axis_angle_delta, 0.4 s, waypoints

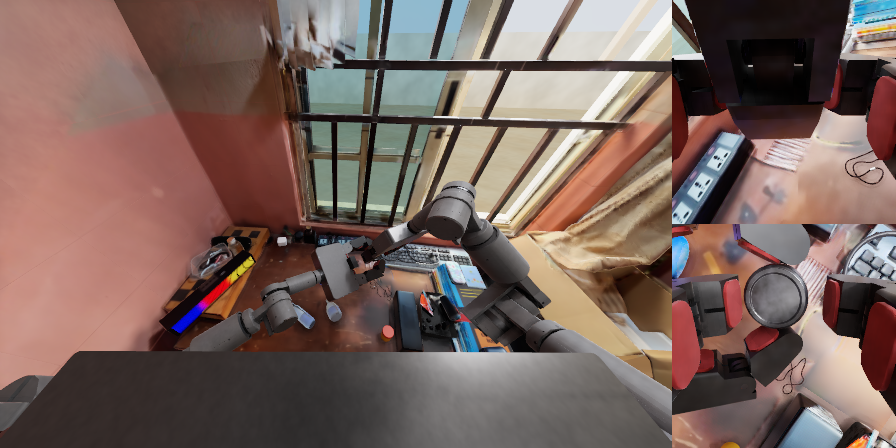R 622 -166 167, 37 18 -91, 43 -90 0, 76. L 626 -174 162, 53 -78 -32, -81 -36 -47, 30. Base. Head 0 43. Camera 134 -1 796, 73 0 -68, 0 -100 0

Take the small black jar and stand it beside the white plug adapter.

right position: -0.5 -0.7 1.4; rotation: -0.95 -0.29 -0.12 0.8; gripper: 10.6
left position: 0.0 0.2 -0.3; rotation: 0.99 0.11 0.00 0.4; gripper: 2.0
base: 0.0 0.0 0.0
head: 0.0 -0.1
